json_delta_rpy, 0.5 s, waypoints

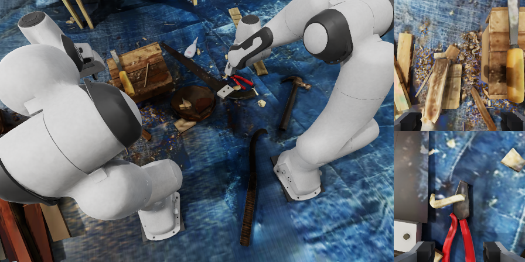R 527 -207 93, 0 0 -100, 59 -81 0, 45. L 459 467 297, 6 1 -100, 18 -98 0, 75. Camera -132 171 970, 39 -9 -92, -25 -97 0

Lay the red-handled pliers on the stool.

{"right": {"position": {"x": 2.5, "y": 1.3, "z": -26.9}, "rotation": {"roll": 0.0, "pitch": -0.1, "yaw": 0.2}, "grip": 0.59}, "left": {"position": {"x": 1.6, "y": 1.1, "z": 0.1}, "rotation": {"roll": -0.1, "pitch": 0.0, "yaw": 0.1}, "grip": 1.00}}
